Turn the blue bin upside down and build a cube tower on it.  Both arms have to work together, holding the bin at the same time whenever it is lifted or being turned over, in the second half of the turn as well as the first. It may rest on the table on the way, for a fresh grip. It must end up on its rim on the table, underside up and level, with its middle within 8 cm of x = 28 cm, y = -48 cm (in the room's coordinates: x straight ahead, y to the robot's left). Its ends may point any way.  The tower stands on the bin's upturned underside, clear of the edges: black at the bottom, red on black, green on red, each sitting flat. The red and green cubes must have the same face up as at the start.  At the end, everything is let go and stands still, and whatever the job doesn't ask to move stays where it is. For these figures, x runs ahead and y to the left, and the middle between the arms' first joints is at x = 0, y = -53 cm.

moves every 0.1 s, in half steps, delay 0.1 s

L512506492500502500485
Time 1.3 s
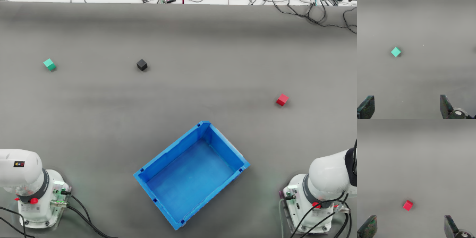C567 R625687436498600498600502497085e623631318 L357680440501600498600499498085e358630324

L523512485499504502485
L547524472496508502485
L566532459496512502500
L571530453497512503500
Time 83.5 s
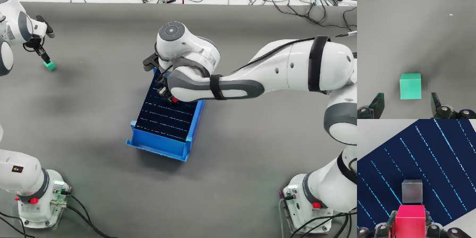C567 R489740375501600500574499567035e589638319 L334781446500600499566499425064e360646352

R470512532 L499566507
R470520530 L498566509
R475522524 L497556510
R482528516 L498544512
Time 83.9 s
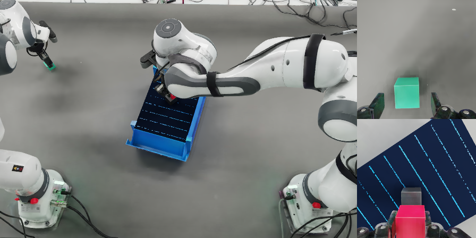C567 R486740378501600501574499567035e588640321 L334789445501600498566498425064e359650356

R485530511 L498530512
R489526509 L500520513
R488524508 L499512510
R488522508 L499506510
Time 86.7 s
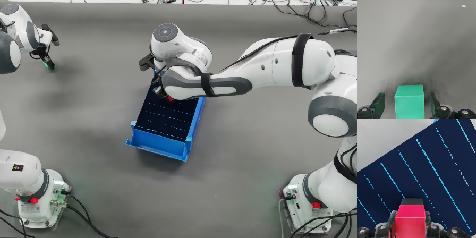C567 R484748380501600500573499568043e584643325 L334794446501600499566499425046e359653359

R501506498500500500533 L500498500500500500460
R500500497500500500521 L500498500500500500465
R501494496500500500509 L500498500500500500465
R501492496 L500498500500500500465
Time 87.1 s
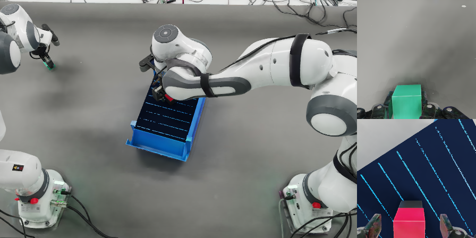C567 R484749381501600500573500568076e584644325 L334794446501600499566499425035e359653359

R501490496
R501490496
R501490496
R501490496
R501490496
R501490496
R503480497 L511490493
R503468497 L522482490
R504446498 L545468478
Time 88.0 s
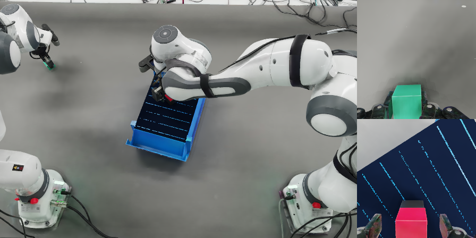C567 R483749380500600500573500568076e584643325 L334794447501600500566499425035e360652358

R504430498 L566454464
R507428495 L571450455
R512426495 L579448443
R516430493 L578448438497494503490
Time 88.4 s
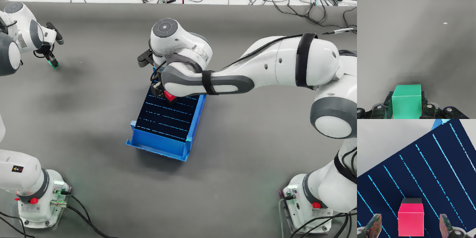C567 R484740381500600502573498568076e586642323 L344789445502600501564499423035e362649355

R519432493 L576450434496494505490
R518446491 L557460441498496506490
R534456497494500500500 L554460441498496506490
R550464503492500501500 L553460440496496507490
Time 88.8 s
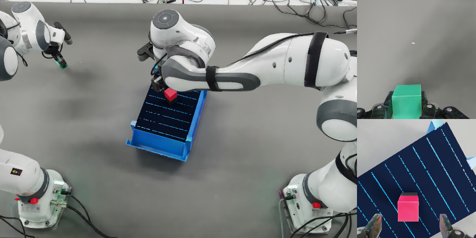C567 R485732382501600504573497569076e588640321 L356783440504600501565498424035e365643348

R565468507492500501500 L560458438498496509490
R561476502492502501500 L551462446498498509490
R577484502492502501500 L555460444499498507490
R588492501492502501500 L556458443498496506490
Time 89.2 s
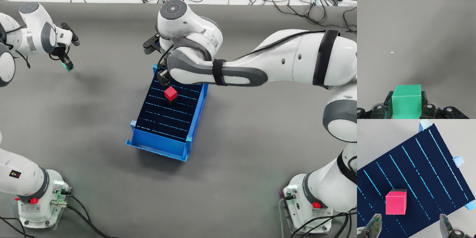C567 R492728386501600504573497569076e592638320 L366779434503600500565498424035e367639342

R604496504492502501500 L561456439498496506490
R588496501493502502500 L548462446498496506490
R590496502495502503500 L552460444498498506490
R590496502496500505500 L556458443496498507490
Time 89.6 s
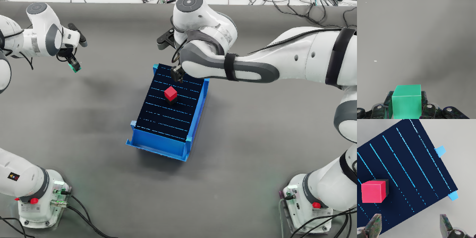C567 R504727389503600502573496569076e597635317 L375774430503600501565498424035e368636336

R596498504495500506500 L565456437496496507490
R580500501495502506500 L553462446498496506490
R583500504495502506500 L556460445498496506490
R584500505496502505500 L555458444498498506490
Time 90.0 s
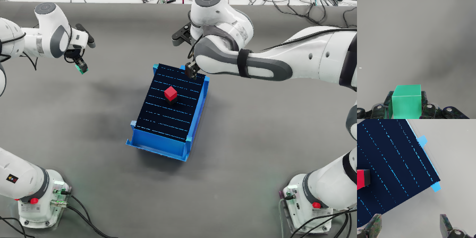C567 R515727392503600502572497569076e602632314 L385770425503600500565498424035e368633331

R590500508496502505500 L560454441498496506490
R574500502498502506500 L549460447499496507490
R577498502496502507500 L552460447499496507490
R581498503496502507500 L553460446499498507490
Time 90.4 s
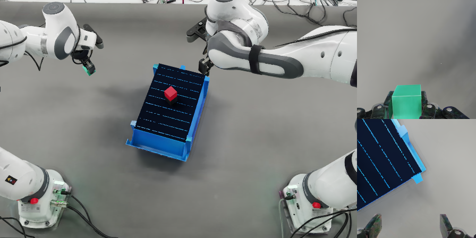C567 R528728396503600502573497569076e606631310 L396765419504600500565498424035e368631325

R591498506498500506500 L560456444499498507490
R576498503498502506500 L547462450499498507490
R576498503498502506500 L548460449499496507490
R576496503498502506500 L548458449501496508490
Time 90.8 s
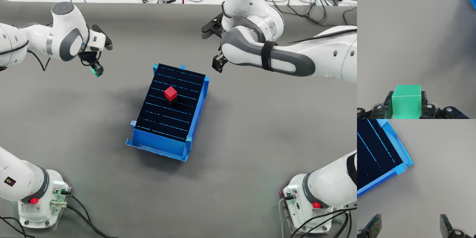C567 R540727400504600501573496569076e610629307 L406760414504600500565497424035e368629321

R583496507496500507500 L555456447499496510490
R568496502496502507500 L544462453501496508490
R560496500496502507500 L547460453501496508490
R549498497499502507500 L549458457501496508490
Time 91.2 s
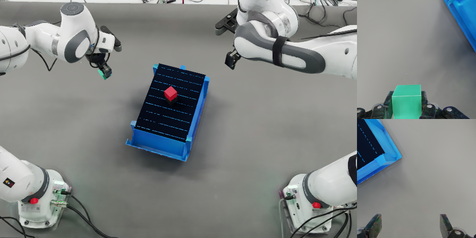C567 R551727403503600501573497569076e613629305 L416755408504600499565497424035e367628317

R548498496499500507500 L554454454501496508490
R536498494499500507500 L544460463501496508490
R526498491498502506500 L548458465502496510490
R515496489498502506500 L549458463502496510490
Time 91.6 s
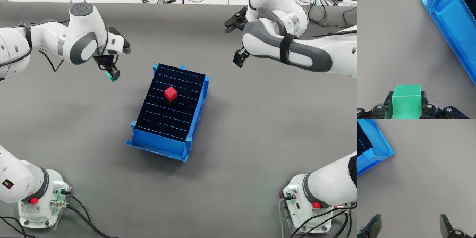C567 R557727404503600501572497569076e614628304 L425750403505600499565496424035e367628314

R510498488498502506500 L558454462502496510490
R506498487498500506500 L545460468502496510490
R506498487498500506500 L547460469502496510490
R504498485498502506500 L548458467502494510490
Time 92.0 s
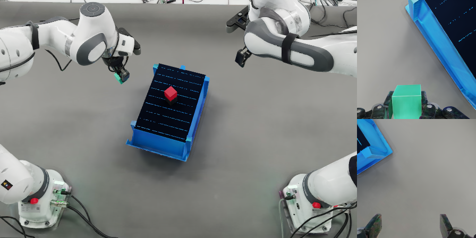C567 R558727405503600501572497569076e615628303 L436745397504600498565496424035e368627312

R504496485498502506500 L556456464502494510490
R503496487498502506500 L546462470502494510490
R503496487498502506500 L548462470504496508490
R503496487498502506500 L550462469504496508490
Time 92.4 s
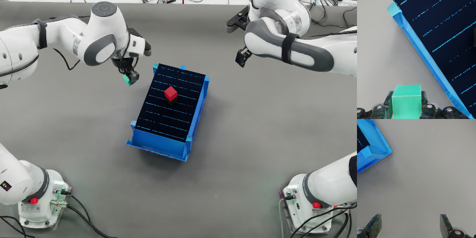C567 R558727405503600501572497569076e615628303 L446740392504600498565496424035e369627311

R503496487498502506500 L558460465504494508490
R503496487498502506500 L547466472502494510490
R503498487 L553468471502494510490
R502498488 L557472472502494510490
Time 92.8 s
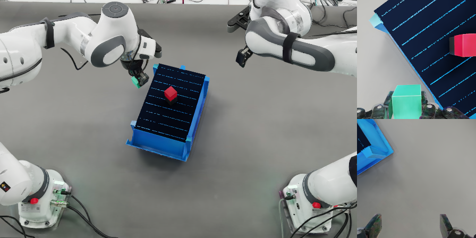C567 R559727404501600500573499568076e615628303 L455734387505600498565496424035e371627310

R499500492 L567474470502494510490
R497500495 L556482479502494510490
R494502498 L558490481504494511490
R496502499 L554498485504494511490
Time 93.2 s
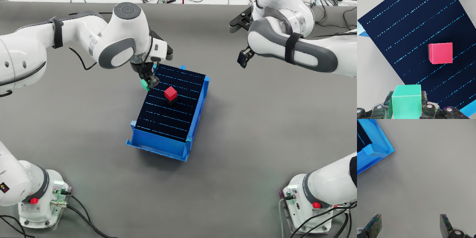C567 R559727403501600500573499568076e616628302 L465730381505600498565495424035e373628310

R496502499 L553500487504494511490
L547502490504494511490
R496500502 L538502495505494509490
R496500502 L528504500505494509490
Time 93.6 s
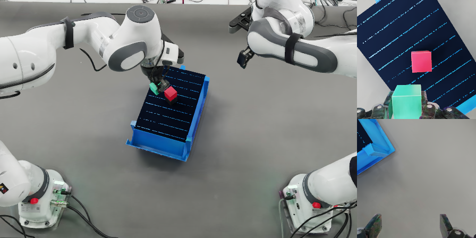C567 R559727403501600500573499568076e616628301 L473729377505600497565495424035e376629311

R496500502 L522504502505494509490
R496500502 L516506503505494509490
R496500502 L513506503507494511490
L513506503507496511490
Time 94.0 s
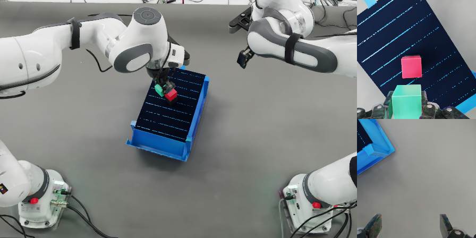C567 R559727403501600500573500568076e616628301 L477729376505600497565495424035e378629312

L514506502507496511490
L510506503505494509490
L506506508505494509490
L502506510505494509490
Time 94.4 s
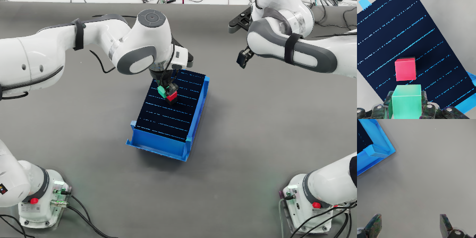C567 R559727403501600500573500568076e616628301 L479730374505600497565495424035e379630313

L499506510505494509490
L498506509505494509490
L497504510505494509490
L497504510505494509490
L497504510505494509490
L497504510505494509490
L497504510505494509490
